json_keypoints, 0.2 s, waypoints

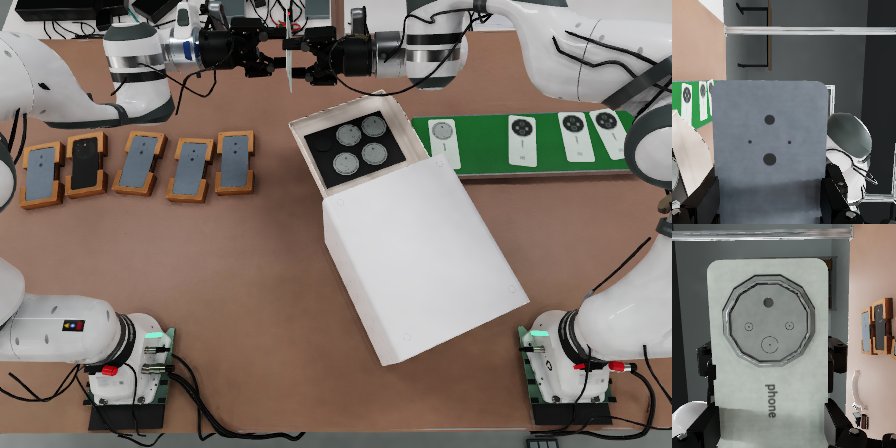R 524 111 400, -2 100 0, 0 0 -100, 74. L 553 113 400, 2 -100 0, 0 0 100, 73. Camera -76 3 1047, 35 2 -94, -1 -100 -2
{"right": {"points": [526.4, -9.4, 399.8, 524.4, 110.6, 446.5, 524.6, 110.5, 352.9]}, "left": {"points": [550.9, 232.6, 399.9, 553.5, 112.6, 446.3, 553.3, 112.7, 353.3]}}

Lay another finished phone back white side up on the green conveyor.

{"right": {"points": [526.4, -9.4, 399.8, 524.4, 110.6, 442.3, 524.6, 110.5, 357.2]}, "left": {"points": [550.9, 232.6, 399.9, 553.5, 112.6, 454.4, 553.3, 112.7, 345.3]}}
